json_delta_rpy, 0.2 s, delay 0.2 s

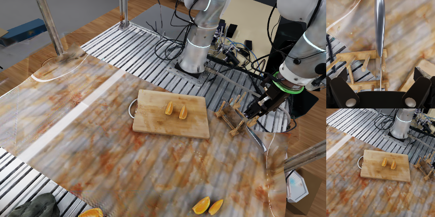R 306 365 158, -1 -1 -100, 80 -59 0, 95. Camera 855 196 693, -57 -21 -79, -49 87 12

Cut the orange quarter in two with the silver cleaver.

{"arm": {"position": {"x": -0.1, "y": -0.3, "z": -0.3}}}
